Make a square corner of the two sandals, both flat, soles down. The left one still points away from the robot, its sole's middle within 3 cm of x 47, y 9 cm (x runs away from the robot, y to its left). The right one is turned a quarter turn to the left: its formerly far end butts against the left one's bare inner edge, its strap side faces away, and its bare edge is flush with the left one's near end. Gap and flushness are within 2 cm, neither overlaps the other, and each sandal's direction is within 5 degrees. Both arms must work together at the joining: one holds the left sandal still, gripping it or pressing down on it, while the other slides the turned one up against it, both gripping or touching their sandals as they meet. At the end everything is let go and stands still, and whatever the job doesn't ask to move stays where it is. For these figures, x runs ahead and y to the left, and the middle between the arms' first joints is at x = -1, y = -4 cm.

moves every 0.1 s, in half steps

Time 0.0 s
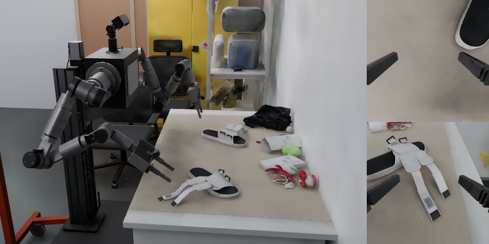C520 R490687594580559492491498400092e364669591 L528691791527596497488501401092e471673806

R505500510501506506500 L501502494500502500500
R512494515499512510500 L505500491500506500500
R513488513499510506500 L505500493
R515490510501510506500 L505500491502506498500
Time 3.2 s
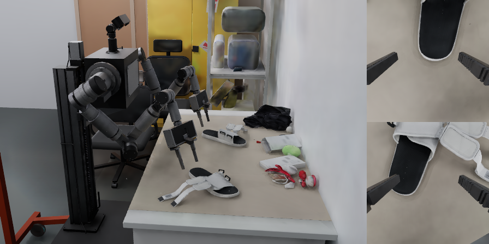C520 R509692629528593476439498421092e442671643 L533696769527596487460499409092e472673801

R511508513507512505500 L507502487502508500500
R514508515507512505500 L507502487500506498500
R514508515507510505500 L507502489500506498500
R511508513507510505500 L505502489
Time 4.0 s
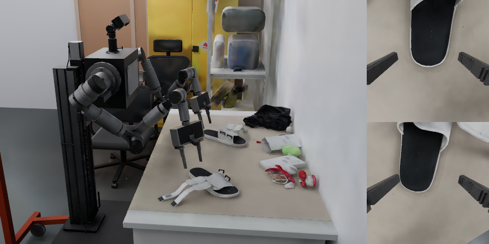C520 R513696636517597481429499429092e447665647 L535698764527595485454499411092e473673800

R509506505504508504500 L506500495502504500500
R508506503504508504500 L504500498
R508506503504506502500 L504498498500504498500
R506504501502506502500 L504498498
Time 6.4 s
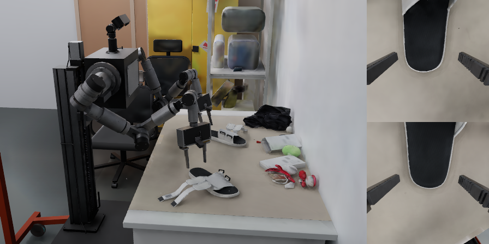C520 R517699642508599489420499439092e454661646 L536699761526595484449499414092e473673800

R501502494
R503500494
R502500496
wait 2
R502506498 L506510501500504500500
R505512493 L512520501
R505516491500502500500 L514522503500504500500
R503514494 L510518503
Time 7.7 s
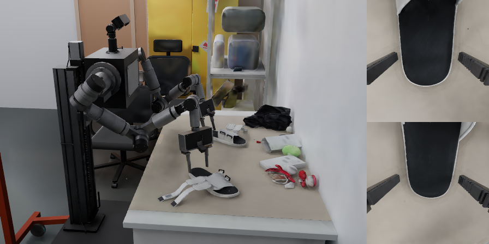C520 R519704640508599489420500440092e454662645 L540707760526595483446499416092e472674801

R504512496 L506514497
R502510496 L508510495
R502510496 L511506493
R504508496 L511504493
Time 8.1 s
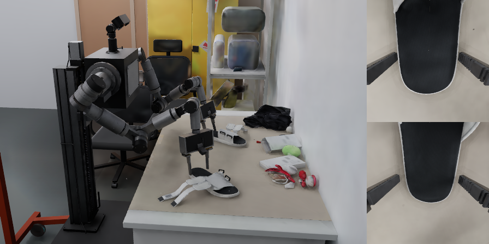C520 R519706639508599489419500441092e453663644 L541710760525595483447499415092e471674801

R504508496 L509504493
R502508498 L510504495
R502506498 L508502495
R502506498 L508502495
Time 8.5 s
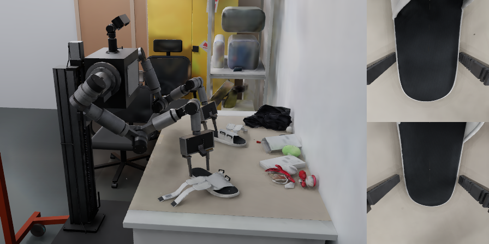C520 R520708639508599489419500441092e453663644 L543710758525595483447499415092e473673800

R502504498 L508502495
R502502496 L506500497
R502502496 L506500497
R502502498 L506500497
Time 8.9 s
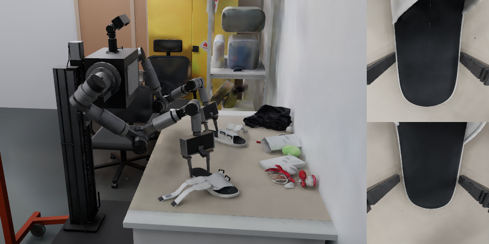C520 R520708638508599489419500441092e453664643 L545711758525595483447499415092e473673800

R502502498 L506500497
R502502496 L504500498
R502502496 L504500496
L504500496
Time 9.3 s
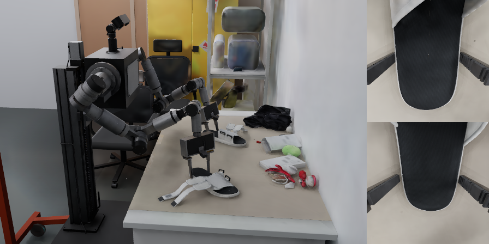C520 R521709637508599489419500441092e453664643 L546711757525595483447499415092e474672799

R502502498 L504500498
L506500499
R502502498 L506500497
L504500496
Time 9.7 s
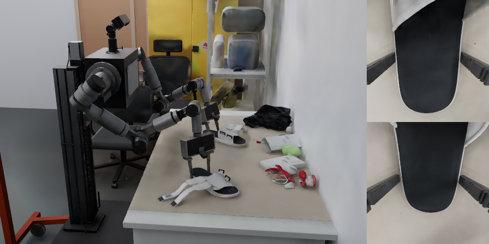C520 R521709637508599489419500441092e453664643 L547711756525595483447499415092e475672799

R502502498 L504500498
L504498498
R502502498 L504500498
R500500498500500500477 L502500500500502500481
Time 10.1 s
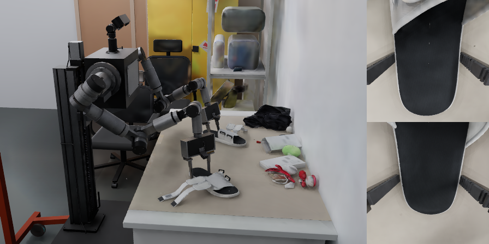C520 R521710637508599489419500441088e454664643 L547711756525595483446499416089e475672799

R500500498500500500477 L500500500500502500481
R500500500500500500486 L500500500500500500488
R500500500500500500486 L500500500500500500488
R500500500500500500486 L500500500500500500488
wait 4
R500500500500494500490 L495498490500496500490
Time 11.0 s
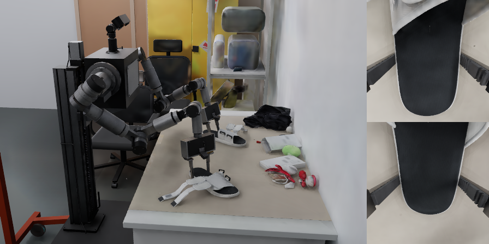C520 R521710637508599489420500440084e453664642 L547711756525595483447499416086e475672798

R498500502500490500490 L488498479500490500490
R498500502500488500490 L485498475500490500490
R498500502500490500490 L488498479500492500490
R498500502500490500490 L488500479500490500490
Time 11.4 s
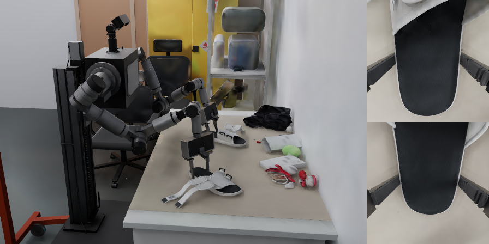C520 R521709637509599490425500434084e453664642 L545710751527595485453499412086e474673794

R498500504500488500490 L486500477500490500490
R498498502500488500490 L485500475500490500490
R498498502500488500490 L485500475500488500490
R500500502500490500490 L485500475500490500490
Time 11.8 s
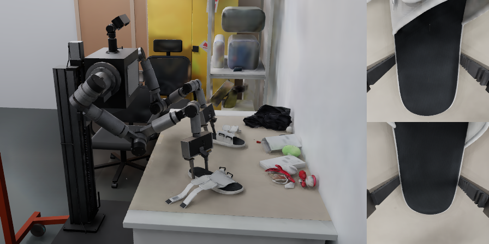C520 R521709638510599491431500428084e453665641 L542710746528595488460500408086e472674788

R500500502500490500490 L488500477500490500490
R498500502500494500490 L493500487500494500490
R498500502500494500490 L491500487500494500490
R498500502500488500490 L488500479500490500490
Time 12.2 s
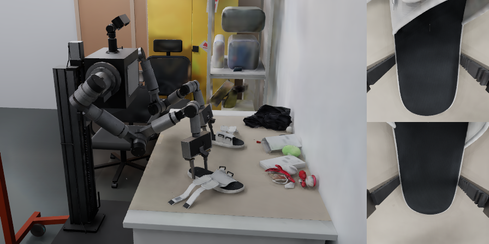C520 R521709638510599492436500423084e452666641 L540710742528595489466500406086e471674784

R498500502500488500490 L485500475500490500490
R498500502500490500490 L485498475500490500490
R498498502500488500490 L485500475500490500490
R500498502500488500490 L487500475500488500490
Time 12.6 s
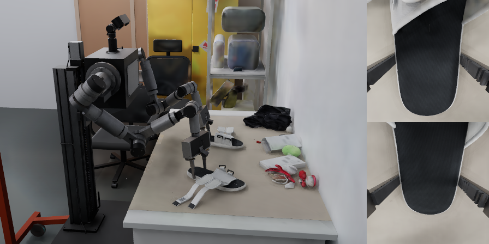C520 R520709639511599493443500418084e452666640 L536710737529595492474500403086e469674779

R500500502500492500490 L490500485498492500490
R498500502500492500490 L490500485500494500490
R498500502500490500490 L488500479500490500490
R498500502500488498490 L485500475500490500490
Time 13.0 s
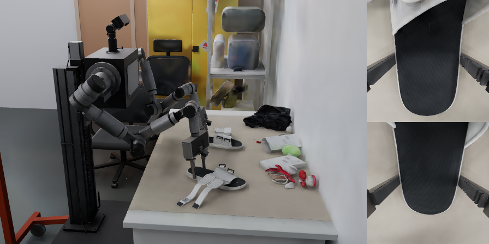C520 R520709639512599493449500414084e452667639 L534710733530595493481499402086e467674775

R498500502500488500490 L485502475500490500490
R498500502500488500490 L486500477500490500490
R498500502500488500490 L486500477500490500490
R498502504500486500490 L488502477500490500490
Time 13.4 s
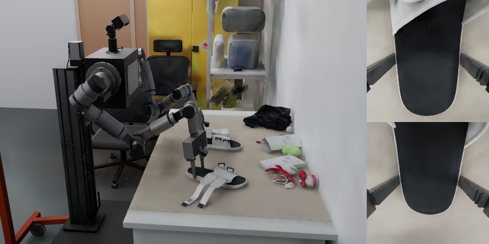C520 R519709640513599495458500409084e451668638 L531710728530595496488499401086e465674770

R498500504500480500490 L488502477500490500490
R496500504500478500490 L485502475500490500490
R498500502500486500490 L488502481500492500490
R496500504500480500490 L495502494
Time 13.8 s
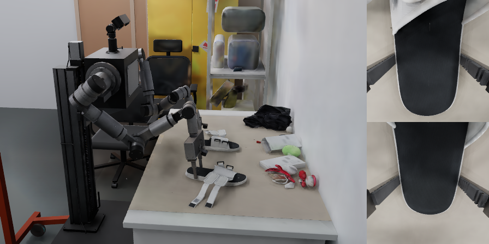C520 R519709641513599497472500404084e451669637 L529711724530595498494499400086e463674766

R495500509500468500490 L500500500
R497500508500464500490
R497500508500464500490
R495500509500464500490
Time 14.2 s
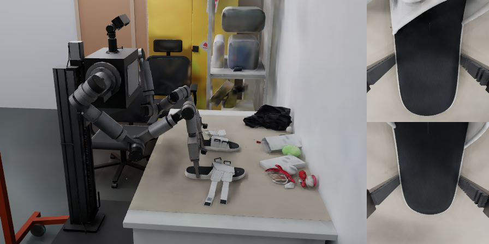C520 R518709643514599500499500400084e451670634 L529711724530595498495499400086e463674766

R495500507500464500490
R497500506500466500490
R497500508500466500490
R495500509500464500490
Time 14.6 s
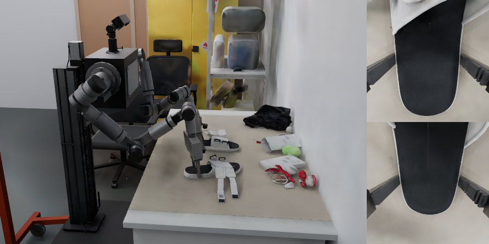C520 R517709644513599504523500403084e451671631 L529711724530595498495499400086e463674766

R495500507500464500490
R495500507500466500490
R495500509500466500490
R495500509500464500490
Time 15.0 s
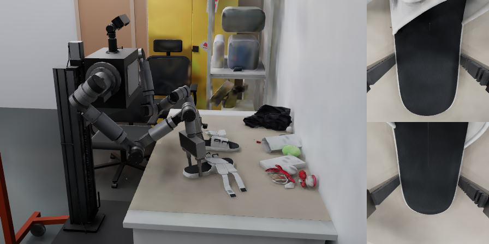C520 R515709646511599507551501414084e451672627 L529711724530595498495499400086e463674766

R497500508500464500490
R497500508500466500490
R495498509500466500490
R495500507500466500490
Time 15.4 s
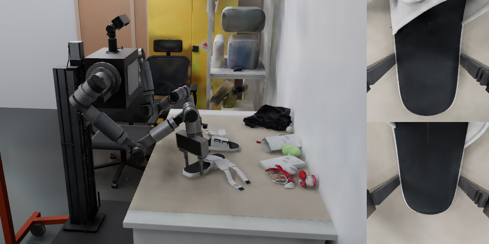C520 R514709648509599510573501431084e453671624 L529711724530595498495499400086e463674766

R497500506500468500490
R498500504500480500490
R498500504500482500490
R497500506500476500490
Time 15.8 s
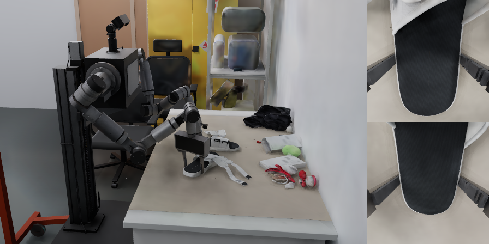C520 R514709649507599512584500446084e454671622 L529711724530595498495499400086e463674766

R496500504500478500490
R498500502500488500490
R498500502500490500490
R498500504500484500490
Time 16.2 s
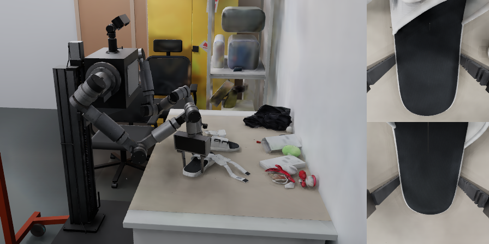C520 R513710650506599513590500456084e455671621 L529711724530595498495499400086e463674766

R498500504500482500490
R498500504500484500490
R498502502500490500490
R498502502500490500490
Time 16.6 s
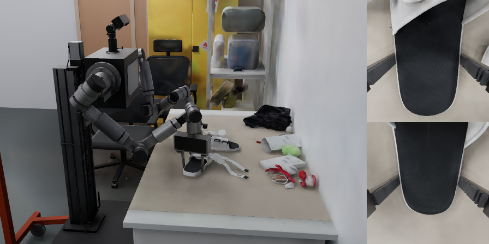C520 R513710651504599513594500466084e456670620 L529711724530595498495499400086e463674766

R498500504500484500490
R498500504500482500490
R498502504500482500490
R498500502500490500490
